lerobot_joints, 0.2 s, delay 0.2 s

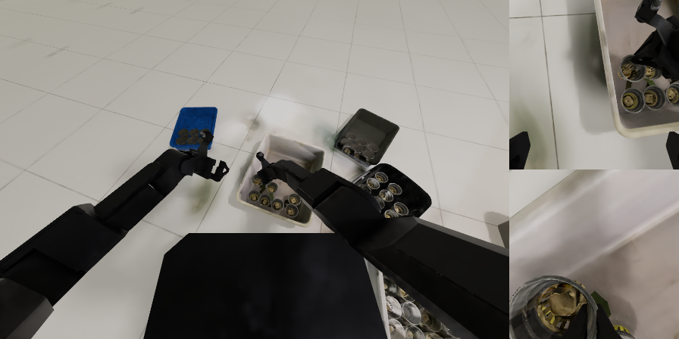R joints -34 -3 39 -23 -21 18 31, 587 -10 98, 25 36 -90, 59 -79 -15, 6. L joints 16 -36 -38 98 47 6 -53, 526 169 305, 43 -38 -82, -48 -86 15, 98. Torso joints 306. Base. Camera 219 26 809, 50 0 -87, 0 -100 0
{"right_j1.pos": -34.0, "right_j2.pos": -3.3, "right_j3.pos": 39.1, "right_j4.pos": -22.6, "right_j5.pos": -20.9, "right_j6.pos": 17.6, "right_j7.pos": 30.6, "right_grip.pos": 6, "left_j1.pos": 15.6, "left_j2.pos": -35.9, "left_j3.pos": -38.1, "left_j4.pos": 98.0, "left_j5.pos": 46.6, "left_j6.pos": 5.6, "left_j7.pos": -53.4, "left_grip.pos": 98, "t1.pos": 306.3, "forward.pos": 0.0, "left.pos": 0.0, "turn_left.pos": 0.0}

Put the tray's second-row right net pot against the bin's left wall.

{"right_j1.pos": -40.8, "right_j2.pos": -8.9, "right_j3.pos": 40.9, "right_j4.pos": -1.6, "right_j5.pos": -20.1, "right_j6.pos": 21.0, "right_j7.pos": 21.4, "right_grip.pos": 0, "left_j1.pos": 15.6, "left_j2.pos": -36.1, "left_j3.pos": -37.9, "left_j4.pos": 99.1, "left_j5.pos": 46.8, "left_j6.pos": 5.6, "left_j7.pos": -54.4, "left_grip.pos": 100, "t1.pos": 308.9, "forward.pos": 0.0, "left.pos": 0.0, "turn_left.pos": 0.1}
